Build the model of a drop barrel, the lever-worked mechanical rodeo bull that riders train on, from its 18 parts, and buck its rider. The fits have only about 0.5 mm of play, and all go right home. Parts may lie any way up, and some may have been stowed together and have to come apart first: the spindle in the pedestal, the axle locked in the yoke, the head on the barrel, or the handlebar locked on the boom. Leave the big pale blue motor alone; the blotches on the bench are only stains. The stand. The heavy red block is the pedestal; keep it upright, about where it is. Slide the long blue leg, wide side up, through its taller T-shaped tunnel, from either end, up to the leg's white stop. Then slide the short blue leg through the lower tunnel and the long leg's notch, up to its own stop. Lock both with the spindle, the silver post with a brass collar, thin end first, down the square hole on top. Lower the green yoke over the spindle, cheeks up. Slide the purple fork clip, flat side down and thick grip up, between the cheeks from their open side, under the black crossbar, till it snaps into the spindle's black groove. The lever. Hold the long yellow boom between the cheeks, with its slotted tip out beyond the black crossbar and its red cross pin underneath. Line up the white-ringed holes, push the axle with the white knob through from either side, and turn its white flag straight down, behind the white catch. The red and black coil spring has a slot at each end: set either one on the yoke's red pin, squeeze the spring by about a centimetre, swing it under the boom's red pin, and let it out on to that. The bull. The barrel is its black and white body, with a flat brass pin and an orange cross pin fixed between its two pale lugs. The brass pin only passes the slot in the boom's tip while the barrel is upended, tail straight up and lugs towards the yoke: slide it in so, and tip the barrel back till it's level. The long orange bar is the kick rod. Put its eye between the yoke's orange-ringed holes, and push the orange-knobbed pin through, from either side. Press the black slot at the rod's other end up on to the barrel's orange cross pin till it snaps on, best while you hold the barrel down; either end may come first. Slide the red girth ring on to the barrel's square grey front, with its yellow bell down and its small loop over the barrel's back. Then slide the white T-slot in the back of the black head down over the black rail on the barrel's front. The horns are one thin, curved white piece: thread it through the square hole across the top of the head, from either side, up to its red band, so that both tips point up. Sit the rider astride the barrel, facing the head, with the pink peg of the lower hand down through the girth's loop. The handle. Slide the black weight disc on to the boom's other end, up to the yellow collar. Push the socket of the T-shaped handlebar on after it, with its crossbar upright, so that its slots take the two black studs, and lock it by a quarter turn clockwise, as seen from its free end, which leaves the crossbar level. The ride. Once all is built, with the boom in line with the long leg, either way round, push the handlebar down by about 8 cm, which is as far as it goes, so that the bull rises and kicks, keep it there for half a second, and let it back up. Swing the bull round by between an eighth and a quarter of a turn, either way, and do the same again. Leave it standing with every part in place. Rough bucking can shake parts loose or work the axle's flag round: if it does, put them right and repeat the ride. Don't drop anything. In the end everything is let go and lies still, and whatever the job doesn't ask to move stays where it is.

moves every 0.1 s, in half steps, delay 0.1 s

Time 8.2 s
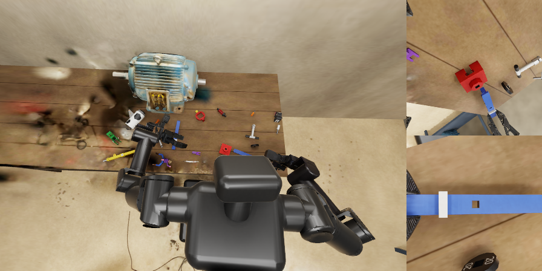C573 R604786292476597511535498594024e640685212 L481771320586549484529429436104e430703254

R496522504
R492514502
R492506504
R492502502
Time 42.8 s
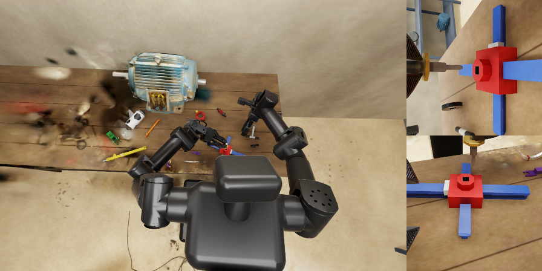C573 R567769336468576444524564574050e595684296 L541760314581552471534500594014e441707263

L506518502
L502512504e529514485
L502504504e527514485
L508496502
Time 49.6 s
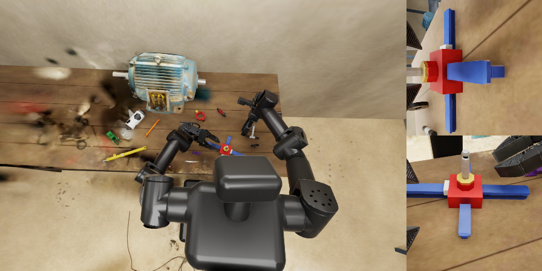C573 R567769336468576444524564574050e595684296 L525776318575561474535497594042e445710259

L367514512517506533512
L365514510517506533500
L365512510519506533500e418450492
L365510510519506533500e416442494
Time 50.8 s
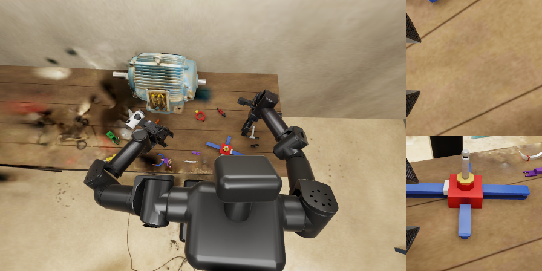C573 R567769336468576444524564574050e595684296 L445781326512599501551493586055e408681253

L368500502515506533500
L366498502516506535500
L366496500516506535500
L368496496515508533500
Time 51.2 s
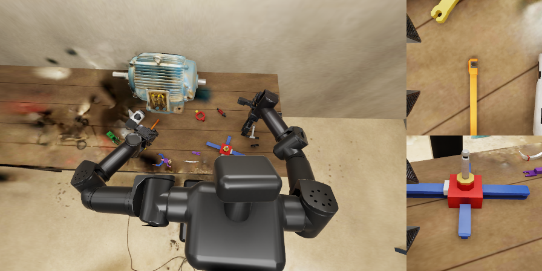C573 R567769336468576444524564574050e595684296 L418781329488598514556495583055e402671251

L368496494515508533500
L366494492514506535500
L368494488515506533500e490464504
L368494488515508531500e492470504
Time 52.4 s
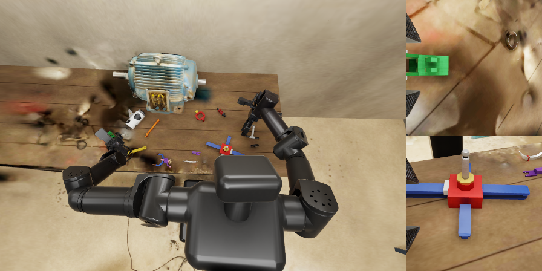C573 R567769336468576444524564574050e595684296 L357775329446571546567503574055e399663247

hold
hold
L488518509500502498500
L475536519
L471536523502498498500
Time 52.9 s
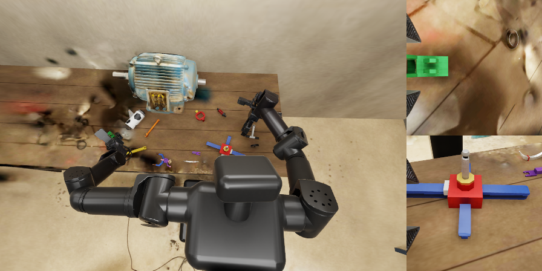C573 R567769336468576444524564574050e595684296 L355778330447571546568503573055e400666247

L475532527
L479526525
L483522521
L487516517
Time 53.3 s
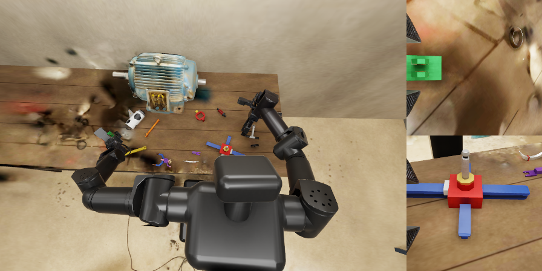C573 R567769336468576444524564574050e595684296 L350784334447571546568502573055e404675249

L489512512
L494506508502500498460
L498502502502500498460
L498500500500500500460
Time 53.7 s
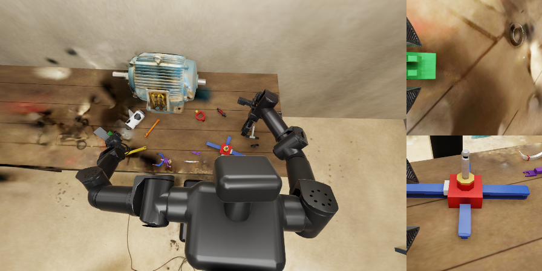C573 R567769336468576444524564574050e595684296 L349786336448571547568501574038e406679251

L500500500500500500471
L500500500500500500471
L500500498500500500471
hold
hold
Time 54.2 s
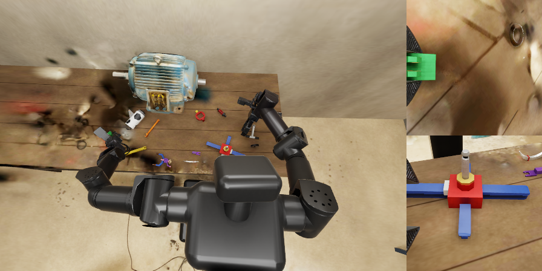C573 R567769336468576444524564574050e595684296 L349786336448571547568501574030e406679251

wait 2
L498492500
L498486500
L502468502498498500490
L504454502
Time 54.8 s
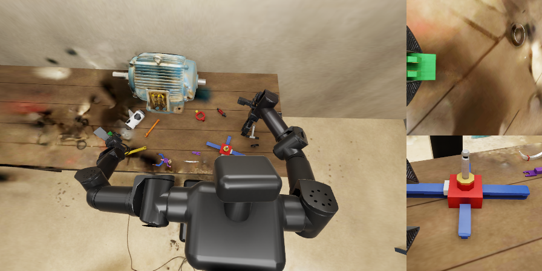C573 R567769336468576444524564574050e595684296 L350785335448572546567501574030e405676250

L552464502491496488490
L600486494479492473490
L626488502477492469490
L622480503481492471490
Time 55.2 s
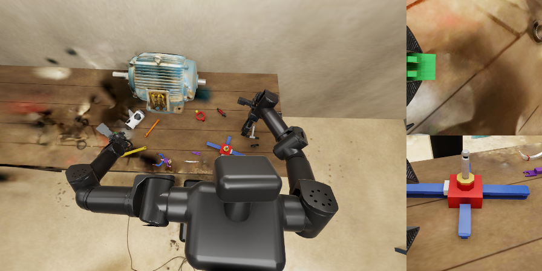C573 R567769336468576444524564574050e595684296 L364782333456583534563501578030e401668250

L624478507485494473490
L624478505485496473490
L626480506485496473490
L624478505487494473490
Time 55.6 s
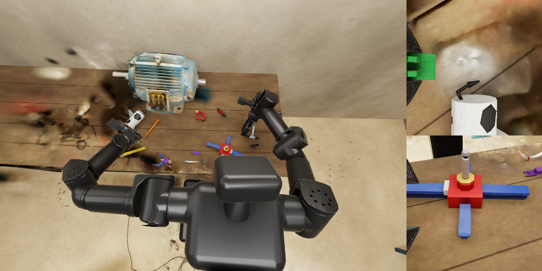C573 R567769336468576444524564574050e595684296 L390780330473595519558500581030e400664252

L628478506489494472490e503504514
L628480504489496472490e505508516
L624478503489496473490
L628480502489496472490
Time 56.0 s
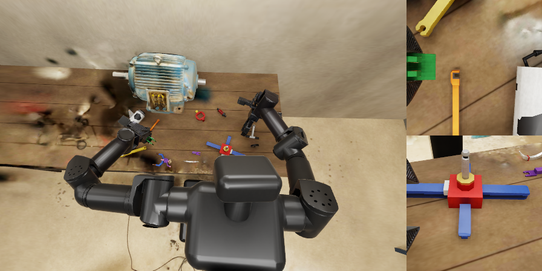C573 R567769336468576444524564574050e595684296 L420776329495600506554498584030e401667255

L630480498489496472490
L630478500489496472490
L630478500489496470490
L630476498489496470490
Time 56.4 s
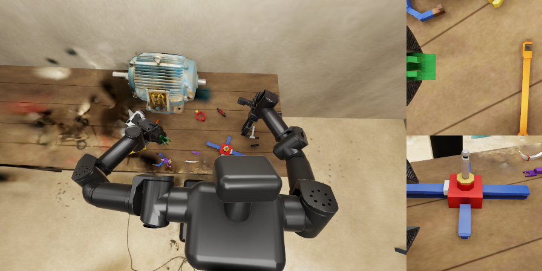C573 R567769336468576444524564574050e595684296 L443773326513599497551496586030e404673256

L628476498489494472490
L630476496489494470490
L630474494489496470490e529540517
L628472492487496469490
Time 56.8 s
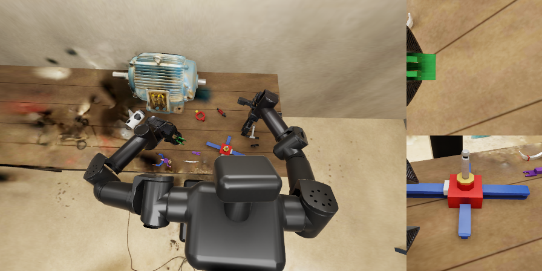C573 R567769336468576444524564574050e595684296 L469769324534593489546494589030e409682258

L630472492487496469490
L631474490487496469490
L631472488487498469490
L631472488487496469490
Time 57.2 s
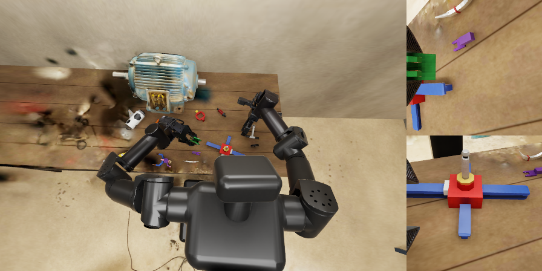C573 R567769336468576444524564574050e595684296 L495764321554582481542494591030e417691261

L629470488485496471490e568562501
L629468484485498471490e578564497
L633464486483496469490
L629466484481496471490
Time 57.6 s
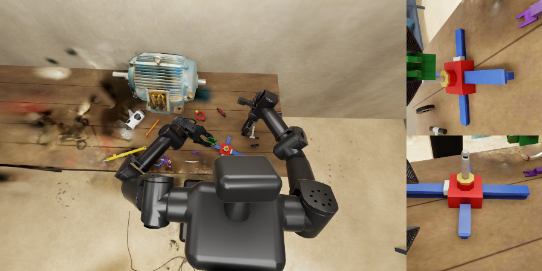C573 R567769336468576444524564574050e595684296 L521758317570567474538496592030e430701262

L617472487485498475490
L605476487487500477490e586540496
L560500495493500486490e569532487
L526518499496498492490
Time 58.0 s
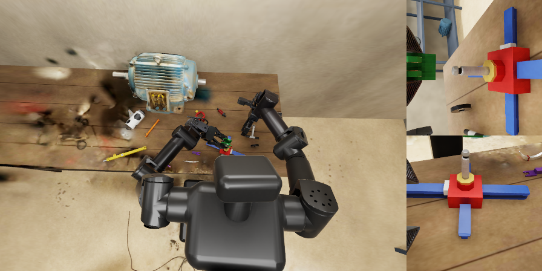C573 R567769336468576444524564574050e595684296 L542754314579552468537499593030e444709262

L500524502
L500514504
L502504504e514506495
Le514506495
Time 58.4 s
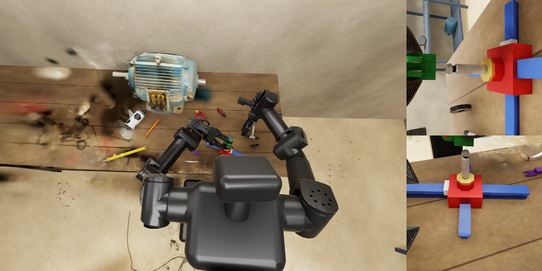C573 R567769336468576444524564574050e595684296 L543758314580551468537500593030e448711261

L504496502
hold
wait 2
L498508504
L496520506500502500490
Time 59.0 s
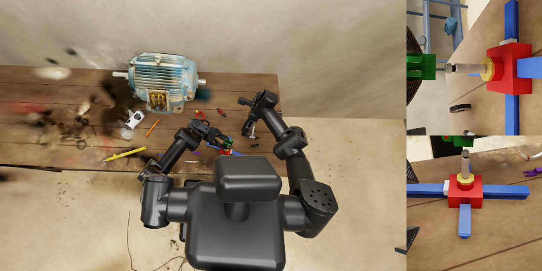C573 R567769336468576444524564574050e595684296 L543758314581550468537500593030e449711260

L498516506
L502504502
hold
hold
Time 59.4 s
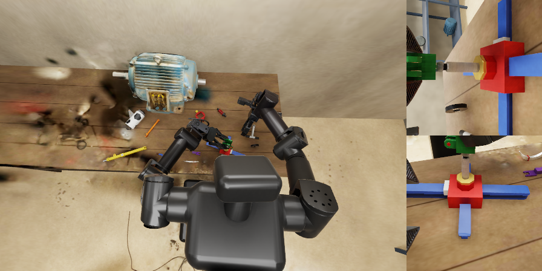C573 R567769336468576444524564574050e595684296 L543760315580550468537500593030e450711261

hold
L502502498
L502506500
L500512500
L500512500
L500508500
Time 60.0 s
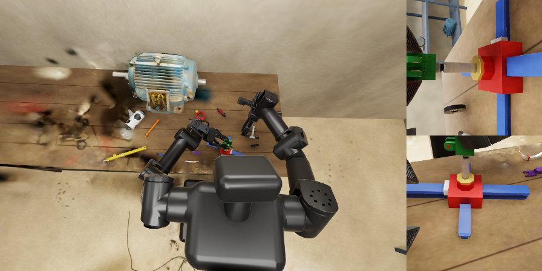C573 R567769336468576444524564574050e595684296 L543762314580550468537500593030e450711261

hold
hold
hold
L500508502
L500516500
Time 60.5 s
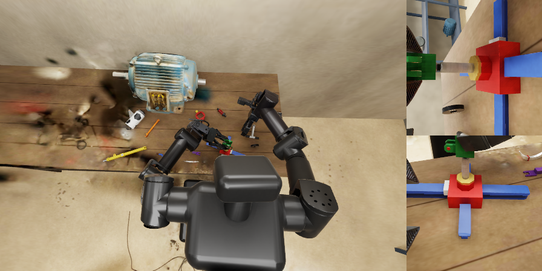C573 R567769336468576444524564574050e595684296 L543763314580550468537500593030e451711261

L500520500
L500512500
L500512500
L502516502e514504497
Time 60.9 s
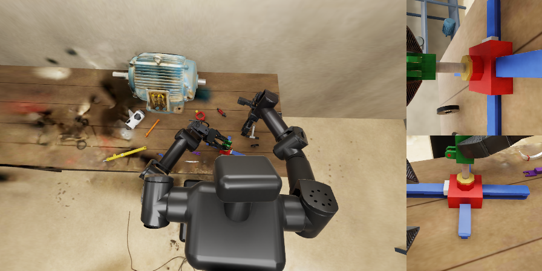C573 R567769336468576444524564574050e595684296 L543766314580550468537500593030e451711262

L500520500e516504497
L502510500
L498512500
L500516502
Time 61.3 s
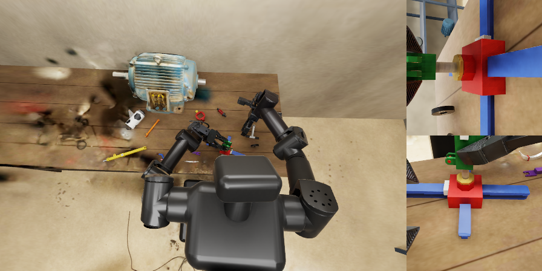C573 R567769336468576444524564574050e595684296 L543769314580550468538500593030e454712262

L500520502
L500512500
L500512500
L500516502
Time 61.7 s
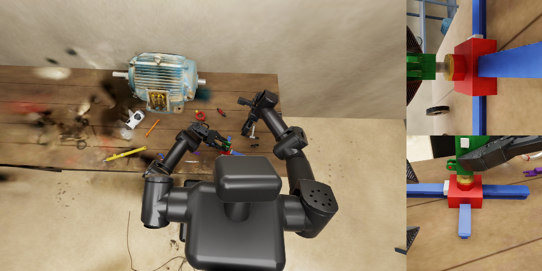C573 R567769336468576444524564574050e595684296 L543772314580550468537500593030e454712262

L500518500
L500516500
L500516500
L500510502
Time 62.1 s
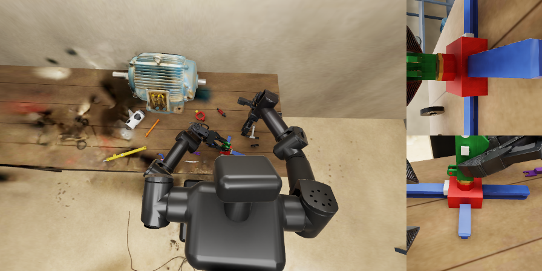C573 R567769336468576444524564574050e595684296 L543775314580550468537500593030e455712263

hold
hold
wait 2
L500504500500498500527
L500504500500498500527
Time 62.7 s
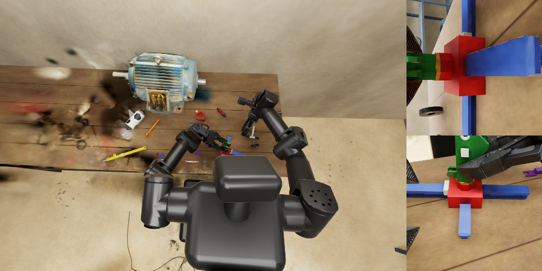C573 R567769336468576444524564574050e595684296 L543776314580550468538500593031e456712264

L500502498500500500524
L498502498500500500510
hold
L498504498
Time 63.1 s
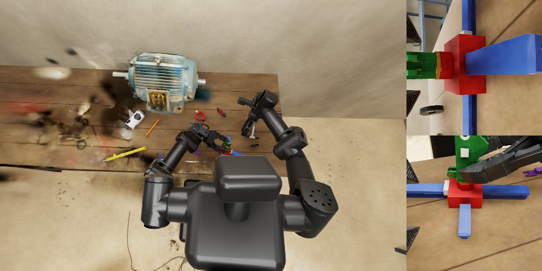C573 R567769336468576444524564574050e595684296 L543776315581550468537499593055e456712264

L498504498
hold
L492498502
L486496503
L470486511
L457478516
L425492515503496516500
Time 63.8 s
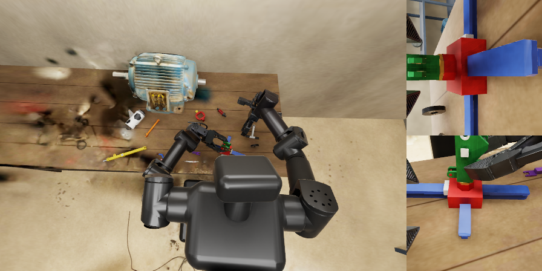C573 R567769336468576444524564574050e595684296 L540773315581550468538499593055e453711263

L402508508509492532500
L384518495512492541485
L378520487512490545485
L375520482512488547488
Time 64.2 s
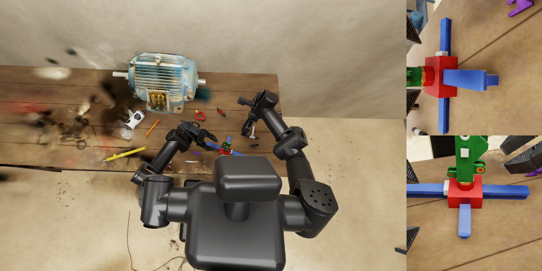C573 R567769336468576444524564574050e595684296 L521775317568569476532501595049e441709257

L377516481512490545495
L383514477512490543500e419452472
L385512477514488543500e421446479
L401510476510494538500
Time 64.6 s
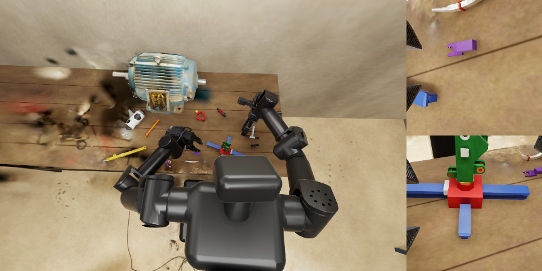C573 R567769336468576444524564574050e595684296 L493778315540591491521500598041e426701249

L425506475507496528500
L453504482505496516500
L469504487502496510500
L484502493e486486505
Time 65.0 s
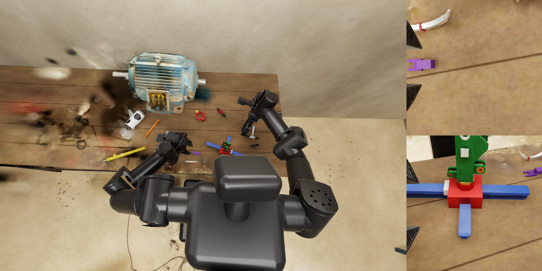C573 R567769336468576444524564574050e595684296 L483779312528596496519499598041e420696247

L494500498e488488509
L496498502
hold
hold
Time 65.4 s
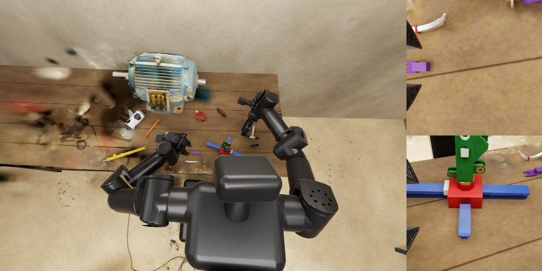C573 R567769336468576444524564574050e595684296 L481779311527596496518499598041e418695247

hold
L506522498
L512544497500496500500
L516552495
L516548497
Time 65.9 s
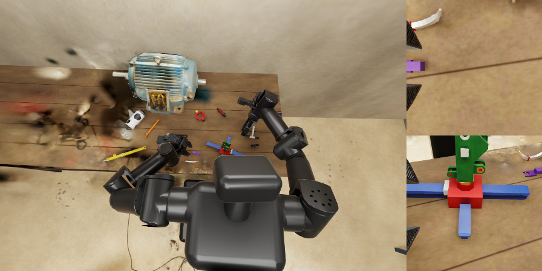C573 R567769336468576444524564574050e595684296 L483785311526596497517499599041e420697247

L514538499
L512532499
L508524500
L506518500
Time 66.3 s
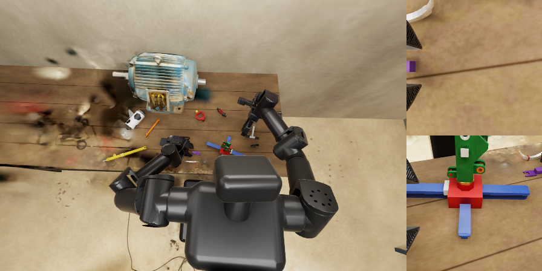C573 R567769336468576444524564574050e595684296 L485792311527596496516499599041e424700247

L504510500500498500460
L502504500500498500460
L500502500500500500471
L498502500500500500488
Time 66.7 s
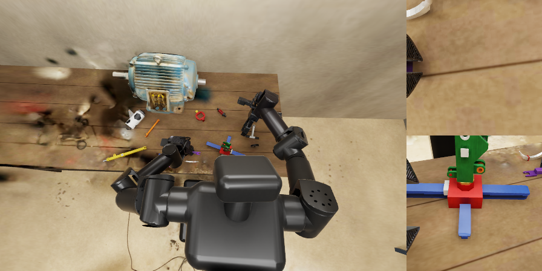C573 R567769336468576444524564574050e595684296 L486794311527596496516499599013e425701248

L498502500500500500488
L498500500500500500488
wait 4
L498494500
L500488500
L504470502
L508454504
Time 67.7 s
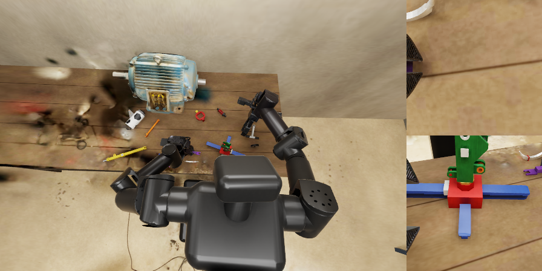C573 R567769336468576444524564574050e595684296 L486792310527596496516500599013e425701248

L547440526500510500490
L584434546500520500490
L613426563504522498490
L611428567504520498490e553502608
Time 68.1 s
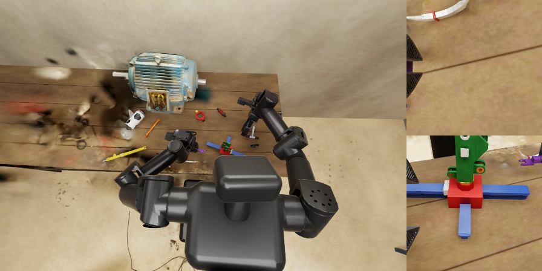C573 R567769336468576444524564574050e595684296 L496781314525596492524502597013e429702256

L606434559504520498490e549490610
L590434556508518502490
L569460529506510502490
L550484504e522488543
